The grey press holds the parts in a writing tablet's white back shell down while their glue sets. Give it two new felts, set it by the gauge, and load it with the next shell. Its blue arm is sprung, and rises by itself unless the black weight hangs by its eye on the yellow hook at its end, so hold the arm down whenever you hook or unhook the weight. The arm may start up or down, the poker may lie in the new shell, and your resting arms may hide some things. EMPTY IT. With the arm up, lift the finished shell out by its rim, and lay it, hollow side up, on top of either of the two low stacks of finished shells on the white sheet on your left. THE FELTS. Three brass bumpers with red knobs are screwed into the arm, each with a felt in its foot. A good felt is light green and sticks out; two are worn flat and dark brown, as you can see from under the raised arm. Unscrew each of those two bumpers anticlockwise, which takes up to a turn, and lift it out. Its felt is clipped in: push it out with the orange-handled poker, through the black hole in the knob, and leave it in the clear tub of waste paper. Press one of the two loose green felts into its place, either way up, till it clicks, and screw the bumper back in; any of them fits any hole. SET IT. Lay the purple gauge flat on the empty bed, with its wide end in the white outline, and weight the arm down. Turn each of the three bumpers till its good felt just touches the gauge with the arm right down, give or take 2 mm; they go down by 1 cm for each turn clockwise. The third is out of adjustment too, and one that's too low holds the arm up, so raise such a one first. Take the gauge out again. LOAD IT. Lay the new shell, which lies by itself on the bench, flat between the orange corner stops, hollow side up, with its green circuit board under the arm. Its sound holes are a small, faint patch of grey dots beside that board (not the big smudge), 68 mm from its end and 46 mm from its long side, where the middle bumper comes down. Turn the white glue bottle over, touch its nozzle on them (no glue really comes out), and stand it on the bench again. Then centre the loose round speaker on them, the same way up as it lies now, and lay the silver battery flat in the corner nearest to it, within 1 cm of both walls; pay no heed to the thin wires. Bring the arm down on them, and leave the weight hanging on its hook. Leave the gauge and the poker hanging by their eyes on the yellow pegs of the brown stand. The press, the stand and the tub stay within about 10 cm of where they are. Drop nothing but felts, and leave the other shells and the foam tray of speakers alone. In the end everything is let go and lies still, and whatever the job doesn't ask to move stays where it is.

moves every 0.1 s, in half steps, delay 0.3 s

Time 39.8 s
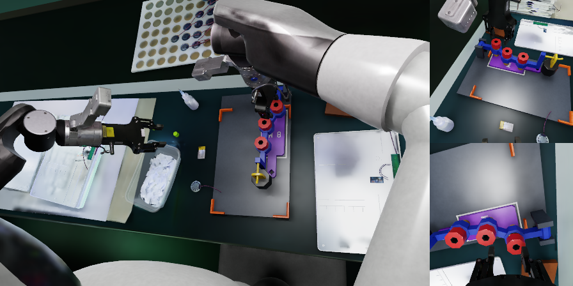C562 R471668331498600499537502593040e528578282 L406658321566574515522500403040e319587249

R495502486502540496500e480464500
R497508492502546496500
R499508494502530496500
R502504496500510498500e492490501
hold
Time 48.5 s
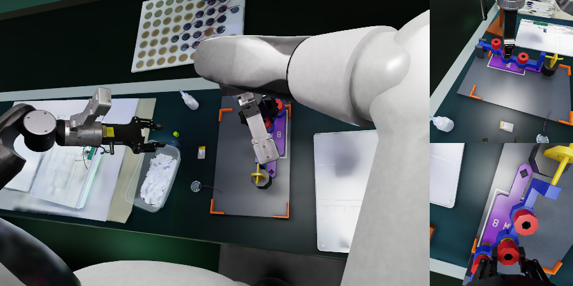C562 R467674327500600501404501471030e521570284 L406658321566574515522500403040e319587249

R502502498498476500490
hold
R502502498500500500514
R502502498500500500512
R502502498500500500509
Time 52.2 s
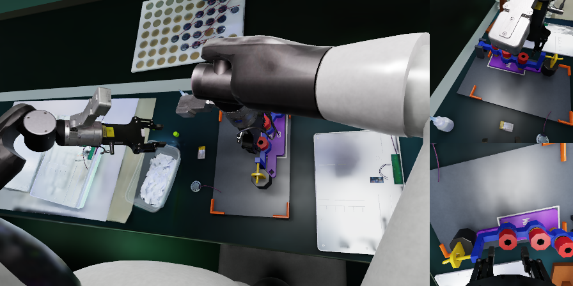C562 R466667314500600500530500595040e530572281 L406658321566574515522500403040e319587249

R498498504
R498498502
hold
R498516502
R498534502
R500548496
R500550496e477500508
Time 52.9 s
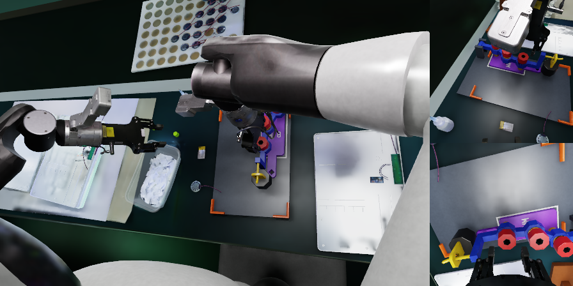C562 R465667314500600500530500595040e530572281 L406658321566574515522500403040e319587249

R502532496498498498461e479488506
R506506503502498496461
R502498502500500500472
R502500502500500500472
R502500502500500500472
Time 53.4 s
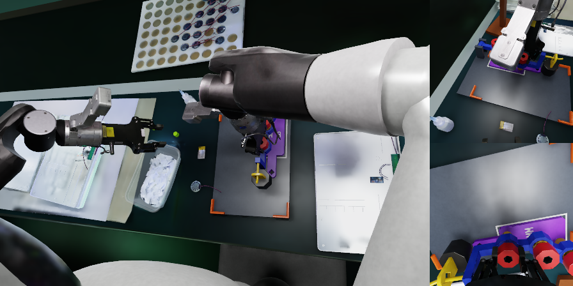C562 R465676314500600500530500595030e527573282 L406658321566574515522500403040e319587249

R502498502500472500490
R502498502502442500490
R502496502502428498490
R502496502502422498490
R502496502502416498490
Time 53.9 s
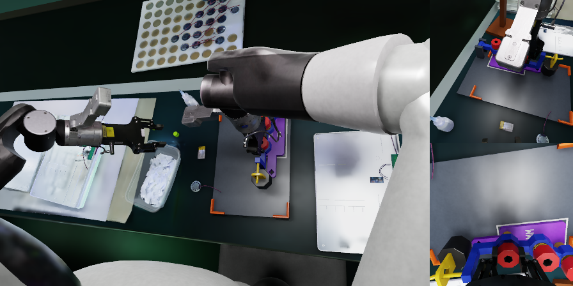C562 R465676314499600499516501599030e525570282 L406658321566574515522500403040e319587249

R502496502502410498490e498492498
R502496502502404500490e510508499
R500498500500404502490
R500498500500406500490
R500498502500408498490e510514501
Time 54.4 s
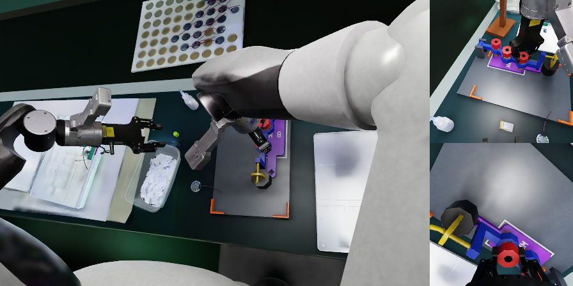C562 R465676314500600500440500580030e520562282 L406658321566574515522500403040e319587249

R500498502500416498490e518526502
R498498500500424502490
R500498502500430502490
R500498500500434500490
R500498502500440500490e514524503
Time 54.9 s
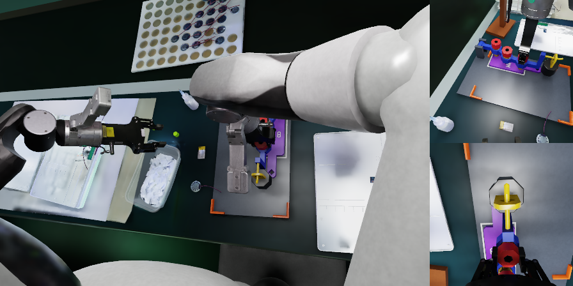C562 R465675314500600500400500499030e522565282 L406658321566574515522500403040e319587249

R500498502500446500490e518530502
R500500500500450502490
R500500502500452500490
R500500500500454500490
R500498502500454500490
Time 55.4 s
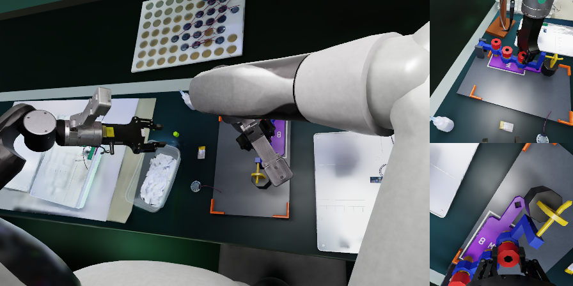C562 R465675314500600500416500445030e524569282 L406658321566574515522500403040e319587249

R500498500500452500490
R500500500500452500490e504508500
R500500500500452500490e492484501
R500498502502448500490
R500498502502442500490
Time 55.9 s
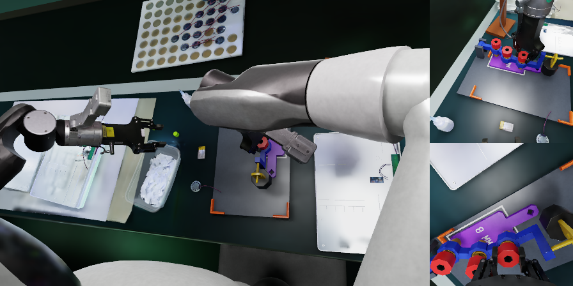C562 R465675314500600500449499414030e526573282 L406658321566574515522500403040e319587249

R500498502502438500490e462438498
R500496502502430498490e459442496
R500496502502424498490
R498498502502458500490
R500498502502490500490
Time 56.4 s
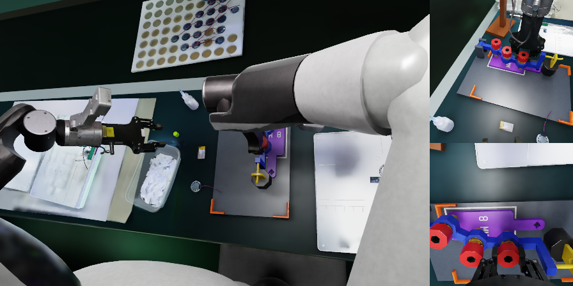C562 R465675314499600500495499400030e522565282 L406658321566574515522500403040e319587249

R500498502500498500514
R498498502500500500512
R498500502502500500509
hold
hold
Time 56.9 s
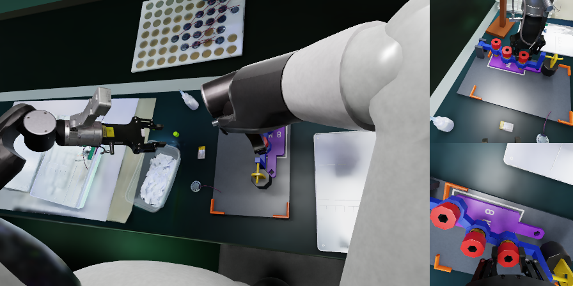C562 R465675314500600500521500402035e519560282 L406658321566574515522500403040e319587249

hold
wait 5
R500500498500528500500
R500500498500554500500
R500502496498558502500
R500504498498558502500
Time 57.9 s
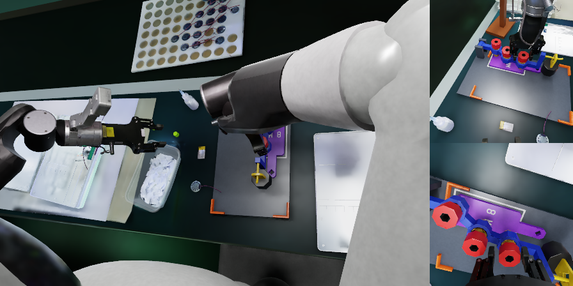C562 R465674314500600501517501401040e519561282 L406658321566574515522500403040e319587249

R500502500498554502500
R498502498498550502500e512526501
R498502498498550502500e502504500
R503500506500548500500
R503500506502548500500
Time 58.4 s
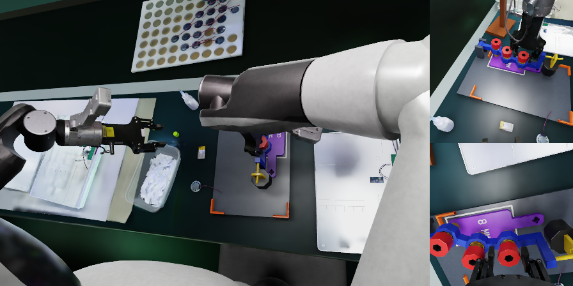C562 R465675313499600500461500408040e525570282 L406658321566574515522500403040e319587249

R503500506502548500500e478464500
R505498506502548498500e474458499
R505496508502550498500
R505498506502554498500
R505498506502556498500
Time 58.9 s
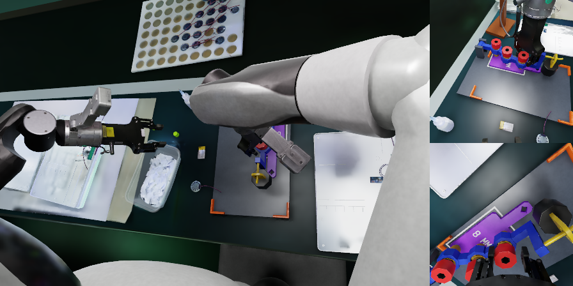C562 R464675313499600500424499435040e524567282 L406658321566574515522500403040e319587249

R502498504500562500500e510508499
R502498504500566500500e520518500
R500502500500576502500
R500502500500582500500
R502500500500586500500
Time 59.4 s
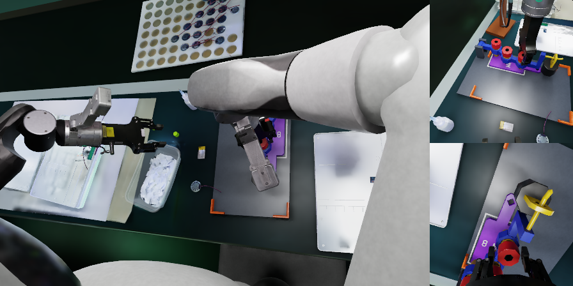C562 R465675314500600500402500479040e522564282 L406658321566574515522500403040e319587249

R500500500500592500500e522526500
R502500498498554500461e518524500
R500502496498512502461
R502500500500502500471
R500500500500502500471
